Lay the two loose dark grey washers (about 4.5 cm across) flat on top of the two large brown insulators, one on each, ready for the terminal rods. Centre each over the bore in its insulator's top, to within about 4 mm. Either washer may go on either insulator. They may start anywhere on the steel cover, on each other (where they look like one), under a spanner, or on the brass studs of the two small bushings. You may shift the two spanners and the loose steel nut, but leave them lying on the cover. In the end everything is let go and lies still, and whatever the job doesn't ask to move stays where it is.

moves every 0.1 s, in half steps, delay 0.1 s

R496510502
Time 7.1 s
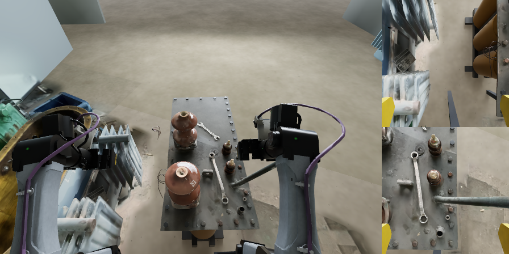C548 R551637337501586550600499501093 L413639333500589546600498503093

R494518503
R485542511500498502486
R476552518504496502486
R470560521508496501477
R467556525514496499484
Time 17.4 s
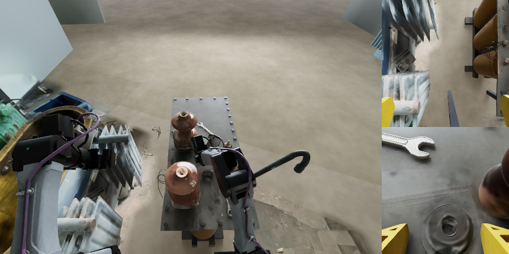C548 R525712390542566562583499445061 L413640333500589546600498503093

R502504498
R502504496
R502504496
R502504496
R502504496
R500504496
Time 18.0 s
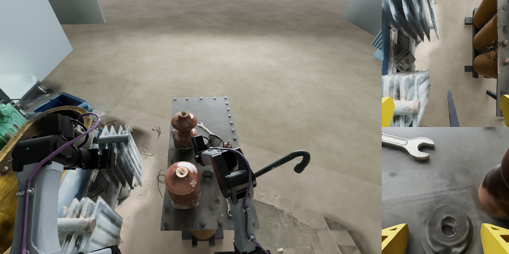C548 R525712390542566562583499445061 L413640333500589546600498503093

R500504496
R500504496
R500504496
R500504496
R500504496
R500504496
R500504496
R500502498
R500498498
R502494498500500502500
R506494499500500502491
R508494499498500502491
R508494499498500502495
R504494498
R500494498
R500492498
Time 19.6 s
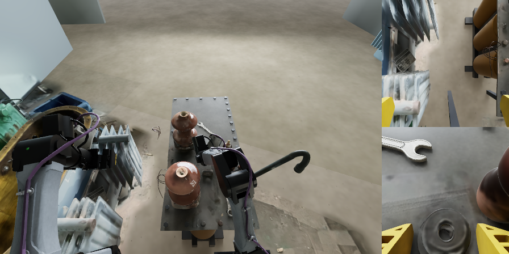C548 R526712391542566562583500445053 L413640333500589546600498503093

R500492498
R500492498
R500494498
R500494498
R498494498
R498494500
R498494500
R498494500
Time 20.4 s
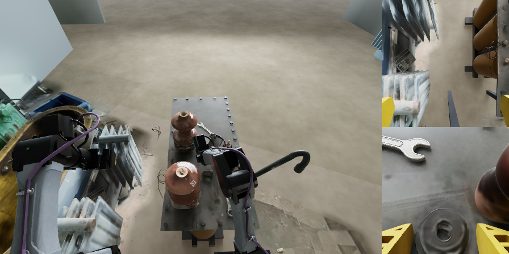C548 R526712390541567562583500445053 L413640333500589546600498503093

R498494500
R498494502
R498494502
R498494504
R498494504
R498494502
R498494504
R498494504
R500496502
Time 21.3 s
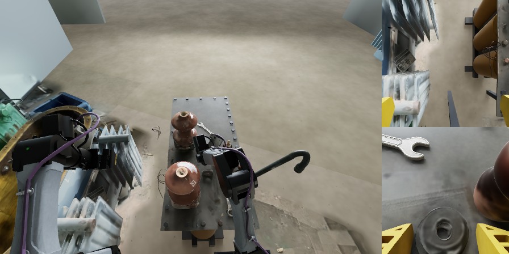C548 R526712390541567561583499445053 L413640333500589546600498503093

R500496502
R502496502
R500496502
R500496502
R500496502
R502496502
R502494502
R502490502504500500500
R500492504
R500492504
R497492506
R499492506
R499492506
R499492506
R497492508
R497492508
R499492508
R499492508
R499492506
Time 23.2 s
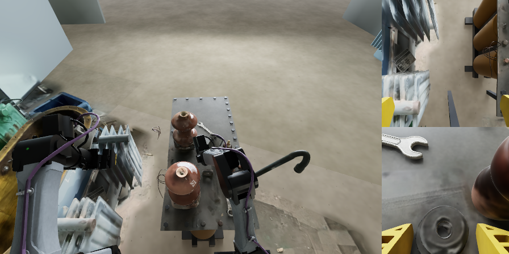C548 R527712390541567561583499445053 L413640333500589546600498503093

R497494506
R500494504
hold
hold
hold
hold
hold
R500502500
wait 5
